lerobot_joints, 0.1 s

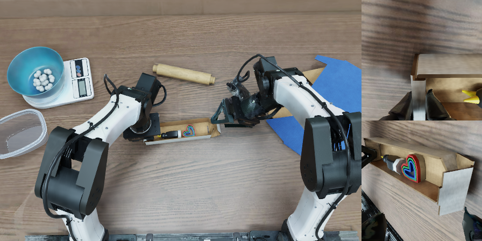R joints 8 114 75 -54 -45 -2, 330 -92 81, -11 71 -70, 8 -69 -72, 61. L joints -20 111 69 -49 1 -25, 312 134 27, -2 0 -100, 9 -100 0, 8. Camera 26 22 900, 36 0 -93, -2 -100 -1
{"right_j1.pos": 8.3, "right_j2.pos": 114.0, "right_j3.pos": 74.8, "right_j4.pos": -53.6, "right_j5.pos": -44.9, "right_j6.pos": -1.9, "right_grip.pos": 67, "left_j1.pos": -19.8, "left_j2.pos": 110.8, "left_j3.pos": 69.0, "left_j4.pos": -49.4, "left_j5.pos": 0.6, "left_j6.pos": -25.4, "left_grip.pos": 9}

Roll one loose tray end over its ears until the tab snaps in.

{"right_j1.pos": 7.4, "right_j2.pos": 115.6, "right_j3.pos": 75.6, "right_j4.pos": -52.9, "right_j5.pos": -43.0, "right_j6.pos": -1.4, "right_grip.pos": 62, "left_j1.pos": -19.8, "left_j2.pos": 110.8, "left_j3.pos": 69.0, "left_j4.pos": -49.4, "left_j5.pos": 0.6, "left_j6.pos": -25.2, "left_grip.pos": 3}
